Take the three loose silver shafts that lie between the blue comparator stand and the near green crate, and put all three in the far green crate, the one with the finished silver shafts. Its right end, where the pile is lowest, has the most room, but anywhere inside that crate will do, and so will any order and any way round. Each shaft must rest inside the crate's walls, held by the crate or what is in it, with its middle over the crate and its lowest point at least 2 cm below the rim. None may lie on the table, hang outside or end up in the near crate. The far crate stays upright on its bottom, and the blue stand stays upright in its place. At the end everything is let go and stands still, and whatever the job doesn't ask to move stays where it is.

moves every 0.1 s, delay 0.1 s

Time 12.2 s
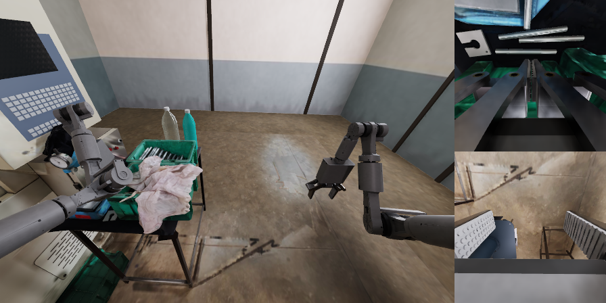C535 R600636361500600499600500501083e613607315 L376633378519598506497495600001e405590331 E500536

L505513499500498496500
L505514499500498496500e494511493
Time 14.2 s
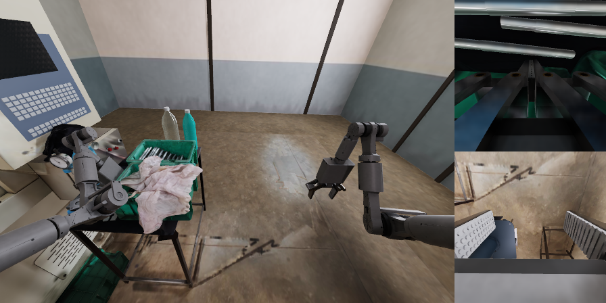C535 R600636361500600499600500501083e613607315 L383654381533594512485493599000e400604321 E500536

L492500503500499503500
L492500503500500503500e493502498
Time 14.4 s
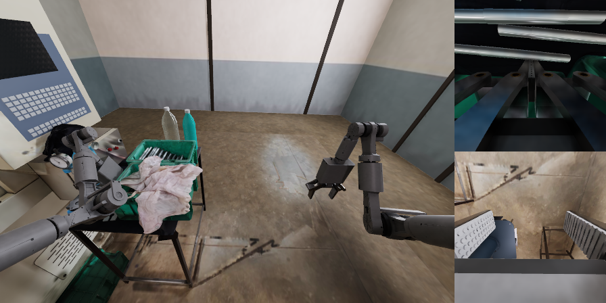C535 R600636361500600499600500501083e613607315 L382654382531594512484493599000e399604321 E500536

L492500504500499504500e493502498
L491501503500499504500
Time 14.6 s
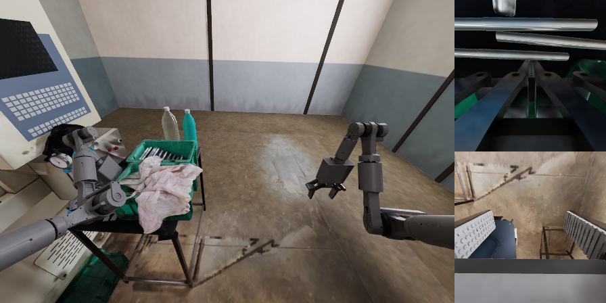C535 R600636361500600499600500501083e613607315 L380654382529595512484492598000e398604321 E500536

L492501503500500504500
L491501503499499504500
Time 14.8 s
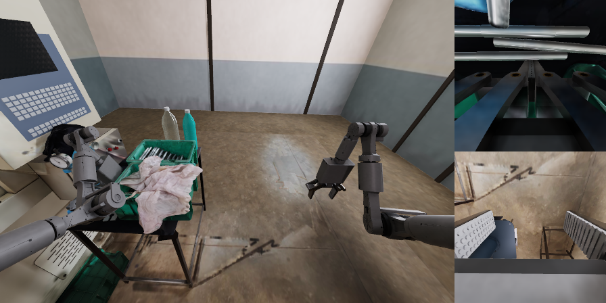C535 R600636361500600499600500501083e613607315 L378654383526596512484492598000e397604321 E500536

L494500503
L496500502500500501500
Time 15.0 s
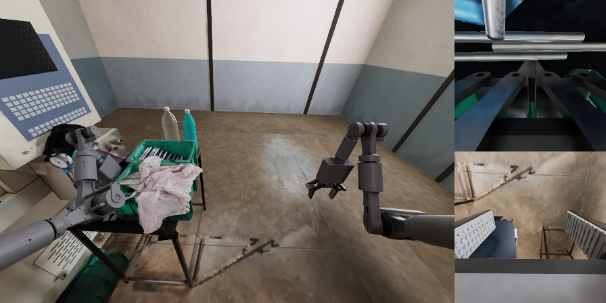C535 R600636361500600499600500501083e613607315 L376654384523596512483492598000e397604321 E500536

L497497501501503505500
L499494500501505509500
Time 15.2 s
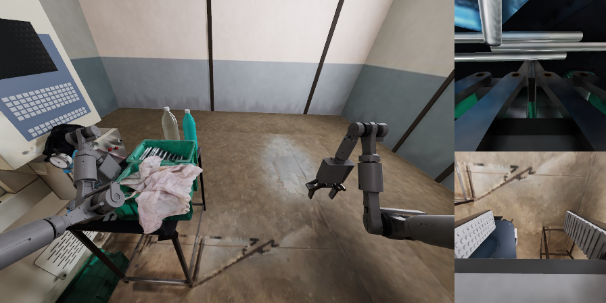C535 R600636361500600499600500501083e613607315 L375654384521597512484491598000e397603321 E500536

L498493501501506509500
L495492503502506509500
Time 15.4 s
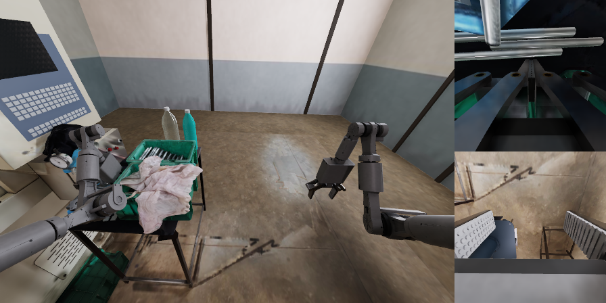C535 R600636361500600499600500501083e613607315 L375653385515598512488489599000e398604321 E500536

L488490506502506509500
L484488508501506509500
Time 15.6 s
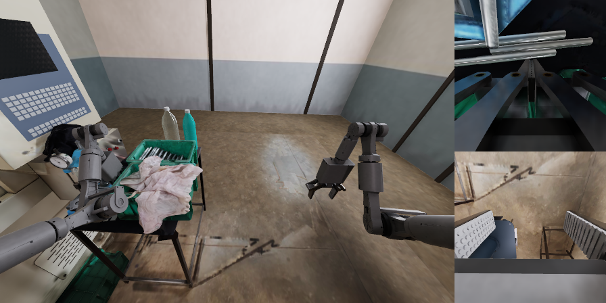C535 R600636361500600499600500501083e613607315 L373651385509599513494487599000e398604321 E500536

L483486509501506509500
L483486509501506509500
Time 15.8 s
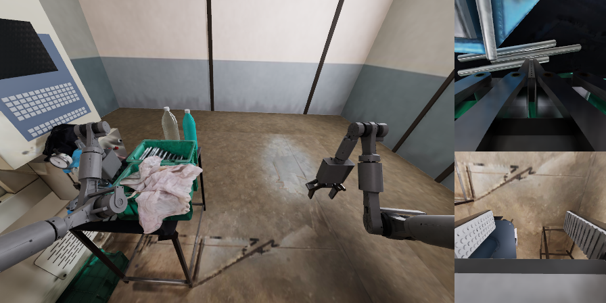C535 R600636361500600499600500501083e613607315 L369648387503599513499487599000e397603321 E500536

L490492505501524508500
L498498501499543507500
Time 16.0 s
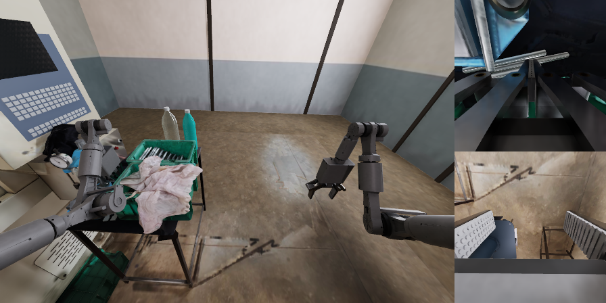C535 R600636361500600499600500501083e613607315 L367646389498599514511486598000e395602322 E500536

L498500499498545508500
L498500499499545508500
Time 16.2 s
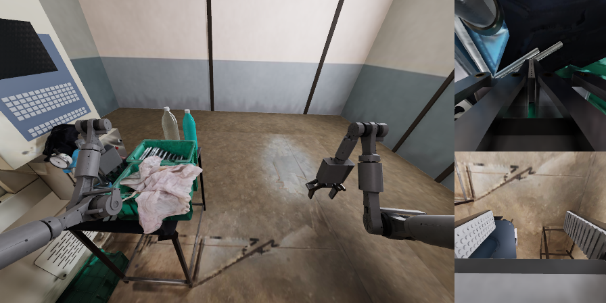C535 R600636361500600499600500501083e613607315 L366645389497599515545488588000e392603321 E500536

L498500499499545507540
L498500499498545507540
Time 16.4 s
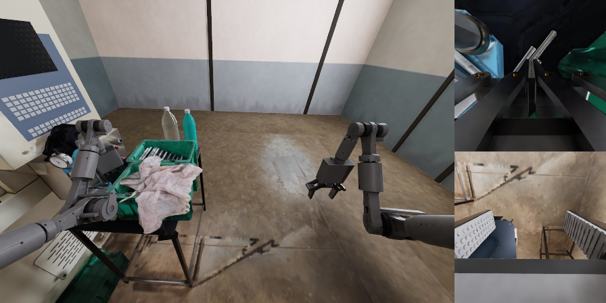C535 R600636361500600499600500501083e613607315 L367645389497599515575492566003e388603320 E500536

L497500500498546508536
L497500500499545507517
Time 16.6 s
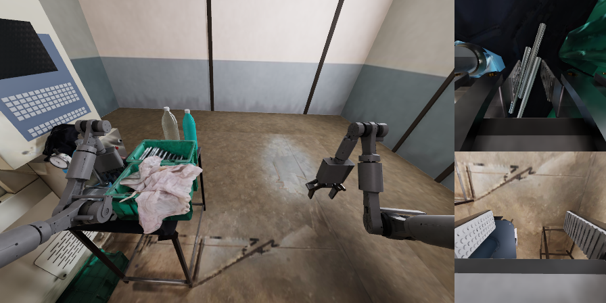C535 R600636361500600499600500501083e613607315 L366645389497599515594498535033e384603319 E500536

L498501499499524504500
L498501499499504501500
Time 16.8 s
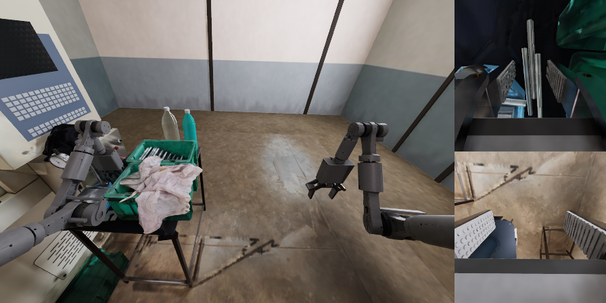C535 R600636361500600499600500501083e613607315 L366645389497599514600502509041e380603318 E500536

hold
hold
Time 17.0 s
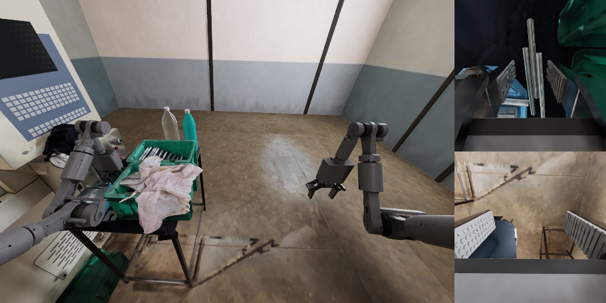C535 R600636361500600499600500501083e613607315 L366645389497599514600503505042e380603318 E500536

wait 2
L500507501499495500500e502500500
L502520502496488499500e504499502
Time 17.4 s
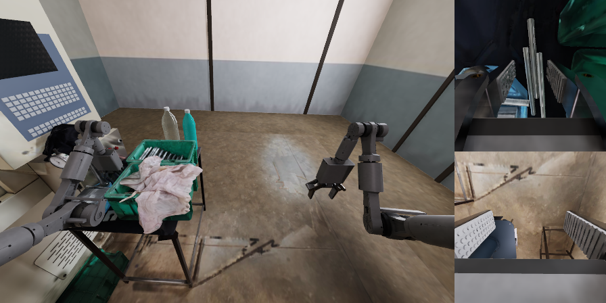C535 R600636361500600499600500501083e613607315 L366646389497599514600503505042e380603318 E500536

L502521501495487498500e503497503
L501510500498494499500e502499502
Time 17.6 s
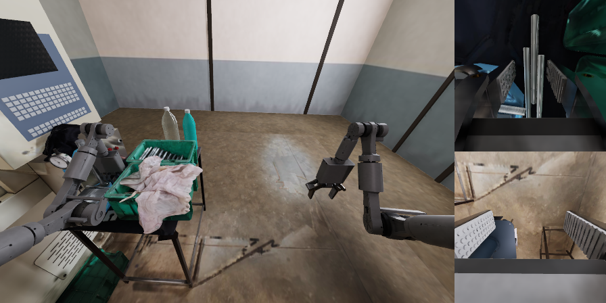C535 R600636361500600499600500501083e613607315 L366651389496599510599502517042e380603318 E500536

hold
hold
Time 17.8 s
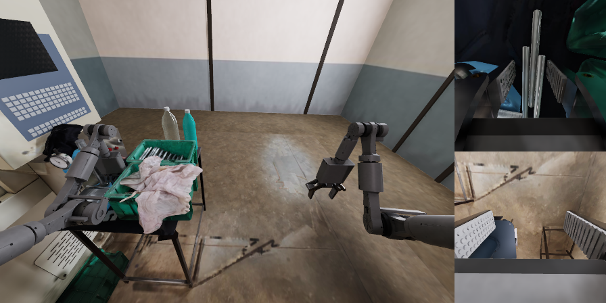C535 R600636361500600499600500501083e613607315 L366652389496600509598502520042e381603318 E500536

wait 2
L501501500
L503502500
L502504500
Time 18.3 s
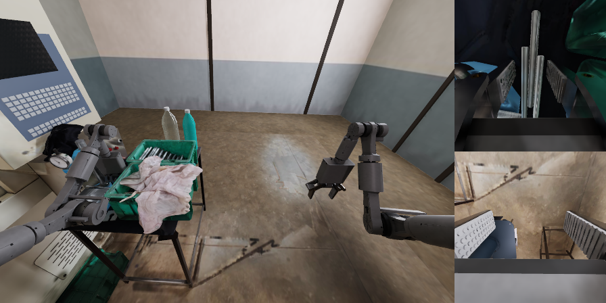C535 R600636361500600499600500501083e613607315 L366652389496600509598502520042e381603318 E500536

L501506500
L500505500
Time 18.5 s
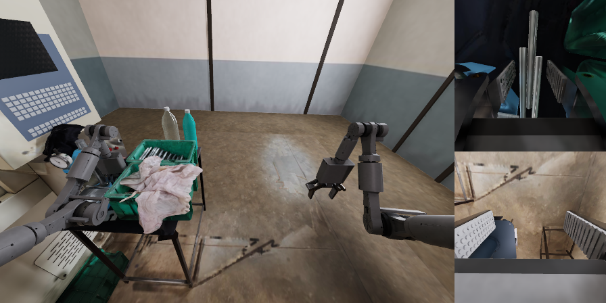C535 R600636361500600499600500501083e613607315 L367653390497599509598502519042e381603318 E500536

L500505500
L500504500500500500494
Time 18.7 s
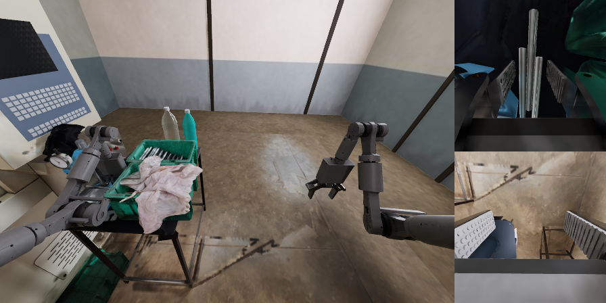C535 R600636361500600499600500501083e613607315 L367654390497599509598502519042e381603318 E500536

L500502499499500500494
L500501499499500500489
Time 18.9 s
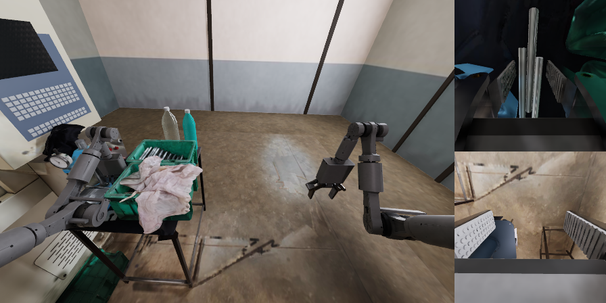C535 R600636361500600499600500501083e613607315 L367655390497600509598502519038e381604318 E500536

L500500500500500500489
L500500500500500500489
